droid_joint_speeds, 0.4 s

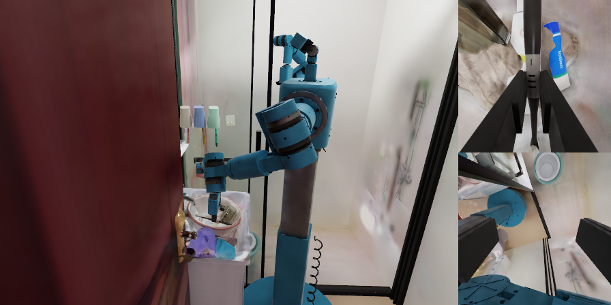R joints -124 -23 -5 115 -45 118 62, 184 -486 559, 0 5 -100, -3 -100 -5, 72. L joints 27 110 29 -31 90 -58 -74, 419 2 -35, 4 0 -100, -29 96 -1, 12. Camera -120 1132 795, 35 -87 -34, -93 -37 0

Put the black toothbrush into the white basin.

[0.00, 0.00, 0.00, 0.00, 0.00, 0.00, 0.00, 0.00, 0.01, 0.01, 0.00, 0.02, -0.01, 0.00, 0.00, 0.59]
